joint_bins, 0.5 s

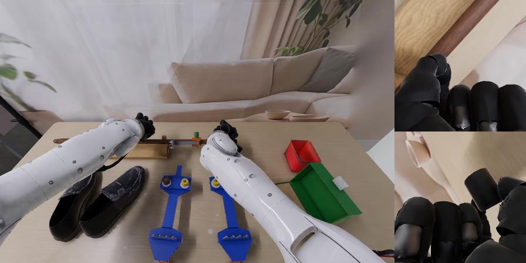R joints -54 -87 50 -56 -118 4 43, 625 -148 75, 13 -38 -91, -99 5 -16, 27, tips -12 -131 201, 7 -166 203, -4 -124 120, -5 -129 104, 21 -117 96. L joints 38 -60 -22 -62 64 5 -27, 635 214 84, 0 0 -100, 100 0 0, 0, tips 2 157 194, 11 152 181, -4 128 108, 4 136 94, 15 128 80. Camera 161 -10 622, 70 1 -72, 0 -100 -1

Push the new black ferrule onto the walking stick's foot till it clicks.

135 117 125 144 125 133 128 0 128 128 128 128 128 128 128 128 128 128 128 128 128 128 128 128 128 128 128 128 128 128 0 128 128 128 128 128 128 128 128 128 128 128 128 128 128 128
